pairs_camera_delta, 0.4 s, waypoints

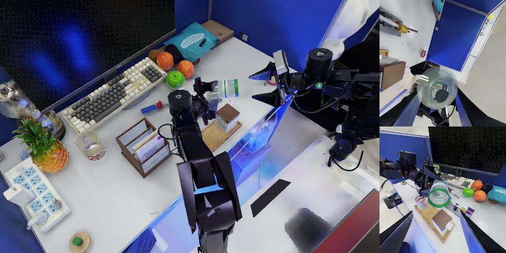R 201 -127 735, -98 7 19, 5 -81 58, 81. L 83 -117 759, 58 -59 56, -19 -77 -61, 56. Camera 766, 0 -56 -83

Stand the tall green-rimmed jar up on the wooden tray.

R: position x=-67 y=+3 z=+18 grip=+1 | L: position x=+0 y=+0 z=+0 rotation rx=-0.1 ry=+0.1 rz=+0.0 grip=-41
